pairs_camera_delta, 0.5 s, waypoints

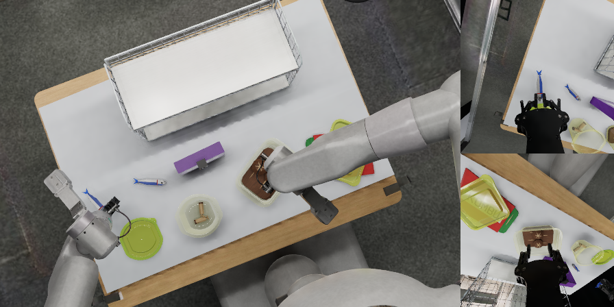R 108 54 1277, -1 9 100, -63 78 -7, 47. L -301 139 1302, -15 -7 99, 70 -72 5, 13. Camera 1378, 0 -8 -100

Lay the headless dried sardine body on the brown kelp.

R: position x=-1 y=-11 z=-17 rotation rx=-14.3 ry=-5.3 rz=+13.2 grip=-9 | L: position x=+38 y=-15 z=-32 rotation rx=+10.9 ry=-13.1 rz=+12.4 grip=-13
